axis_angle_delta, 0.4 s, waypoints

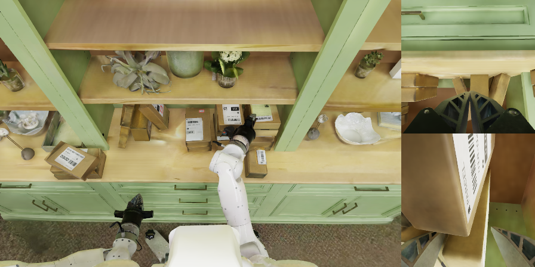R 614 -221 216, 84 -46 -29, 27 -11 96, 57. L 347 266 72, 91 -2 -40, 2 100 1, 0. Camera -3 3 1085, 54 0 -84, -1 -100 -1

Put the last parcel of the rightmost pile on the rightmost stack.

right position: -2.0 1.0 0.6; rotation: 0.77 0.63 -0.11 4.7; gripper: 5.7
left position: 0.0 0.0 0.0
